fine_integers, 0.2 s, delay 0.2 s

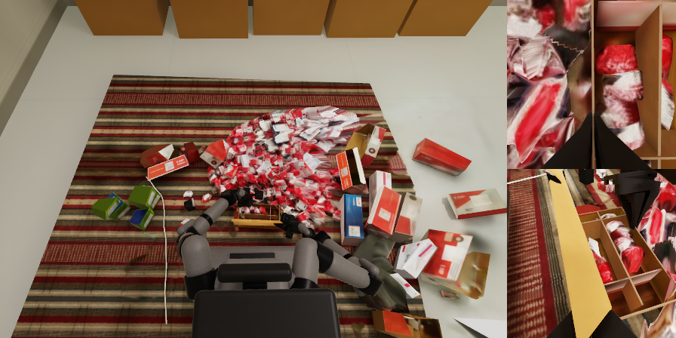R 311 -120 123, 29 82 -49, 94 -35 -3, 0. L 448 4 61, -4 -42 -91, -100 7 1, 1. Camera -92 9 1460, 47 -1 -88, -1 -100 1
31129,-12032,12267,-18967,-12924,-10856,0,44798,402,6149,18983,-20407,4136,148

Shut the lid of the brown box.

34885,-8836,14732,-22782,-13515,-8272,6,44792,572,6040,19074,-20345,4208,2452
